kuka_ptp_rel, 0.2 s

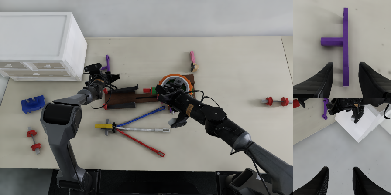R joints 40 75 -48 -78 -7 -57, 301 -15 285, 63 68 -39, -28 66 70, 28. L joints -7 118 -57 -13 -14 -6, 484 250 47, 73 -3 -68, 15 -97 20, 30. Camera -11 4 989, 37 5 -93, 2 -100 -4

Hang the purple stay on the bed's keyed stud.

R: PTP_REL {A1 -1.49, A2 -3.18, A3 2.64, A4 -3.73, A5 -3.72, A6 -3.65}
R: GRIP(29.1)
L: PTP_REL {A1 0.00, A2 -0.03, A3 0.04, A4 -0.14, A5 -0.06, A6 -0.01}
L: GRIP(29.4)
